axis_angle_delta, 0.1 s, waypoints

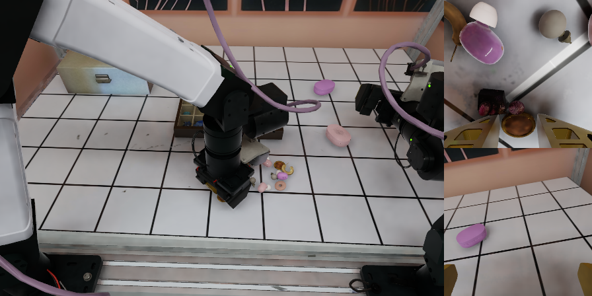R 362 -337 101, 97 -11 -22, -13 -98 -11, 93. L 163 13 12, 1 -1 -100, -67 -74 0, 23. Camera -151 4 468, 69 3 -72, 3 -100 -1

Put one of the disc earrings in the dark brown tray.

right position: 0.0 0.0 0.0; rotation: 0.37 -0.92 0.12 0.1
left position: 0.1 0.1 4.9; gripper: 2.2
